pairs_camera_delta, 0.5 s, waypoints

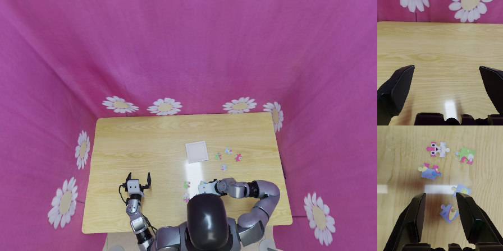R 82 311 1029, -47 40 78, -14 -91 38, 37. L -231 233 1046, 1 -75 66, 100 -1 -3, 82. Camera 1151, -1 -39 -92

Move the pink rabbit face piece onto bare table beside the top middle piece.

R: position x=+22 y=-4 z=-10 rotation rx=-0.9 ry=-0.7 rz=-0.4 grip=-1 | L: position x=+0 y=+0 z=+0 rotation rx=+0.0 ry=+0.0 rz=+0.0
